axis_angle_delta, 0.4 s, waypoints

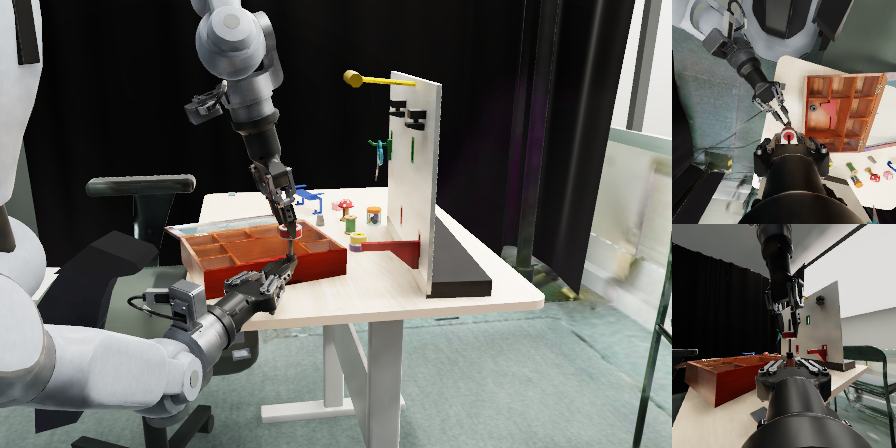R 411 151 64, 63 75 20, 76 -65 0, 16. L 411 152 121, 25 8 -97, -29 96 1, 35. Camera 350 -734 406, 15 94 -30, 99 -15 0

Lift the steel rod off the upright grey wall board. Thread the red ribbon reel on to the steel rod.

right position: 0.0 0.0 0.0; rotation: -0.83 0.37 0.42 0.1; gripper: 0.0
left position: 0.0 0.1 -1.5; rotation: 0.62 0.78 0.01 0.2; gripper: 2.0
